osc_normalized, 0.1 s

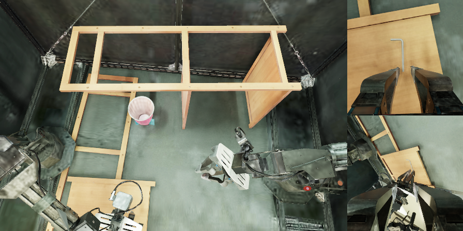R -58 -106 243, -7 70 -71, -41 -67 -62, 23. L -187 121 35, 40 -9 -91, -16 -99 3, 17. Camera -155 -27 890, 38 2 -93, 9 -100 1

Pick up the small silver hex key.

[0.000, 0.000, 0.000, 0.000, 0.000, 0.000, 0.12, 0.000, 0.000, -0.002, 0.003, -0.003, 0.001, 0.35]
